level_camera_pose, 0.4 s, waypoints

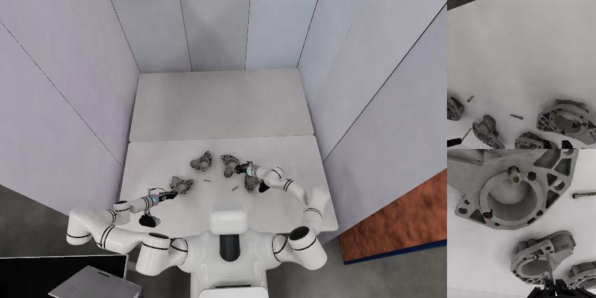R 71 1285 593, -45 75 48, -81 -12 -57, 8. L -267 1243 427, 46 74 49, -89 40 23, 19. Camera 1386, -1 88 48, 100 1 0
R518821398455575548419488443008 L433811357546574549411540523019

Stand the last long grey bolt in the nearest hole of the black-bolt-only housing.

R517822404456573552424500436000 L433811357546574549411540523020
